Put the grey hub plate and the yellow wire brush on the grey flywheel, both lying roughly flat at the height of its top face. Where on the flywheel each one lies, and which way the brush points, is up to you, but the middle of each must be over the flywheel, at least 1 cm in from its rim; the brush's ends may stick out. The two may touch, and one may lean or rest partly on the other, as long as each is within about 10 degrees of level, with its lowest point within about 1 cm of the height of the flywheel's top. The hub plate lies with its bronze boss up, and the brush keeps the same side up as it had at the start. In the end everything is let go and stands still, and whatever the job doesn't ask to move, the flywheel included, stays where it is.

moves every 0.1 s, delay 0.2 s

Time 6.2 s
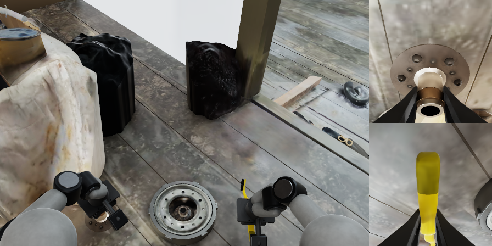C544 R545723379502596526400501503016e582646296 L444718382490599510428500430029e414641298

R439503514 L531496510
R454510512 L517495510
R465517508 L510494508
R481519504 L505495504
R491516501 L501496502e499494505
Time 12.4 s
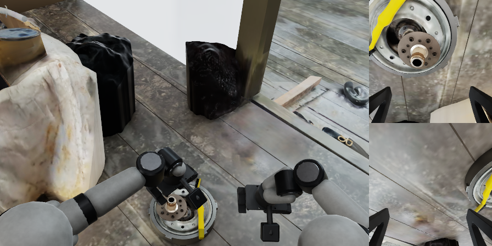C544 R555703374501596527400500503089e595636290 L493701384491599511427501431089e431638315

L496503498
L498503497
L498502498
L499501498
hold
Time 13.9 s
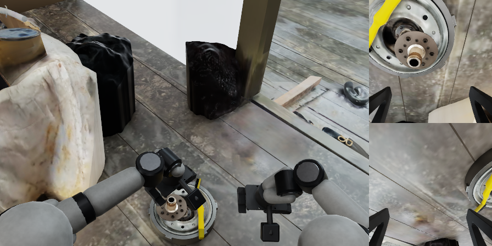C544 R555703374501596527400500503089e595636290 L491702384490599511428500430089e431637315

hold
hold
hold
hold
hold
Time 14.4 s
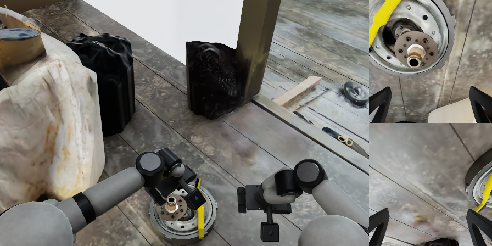C544 R555703374501596527400500503089e595636290 L491702384490599511428500430089e431637315

done
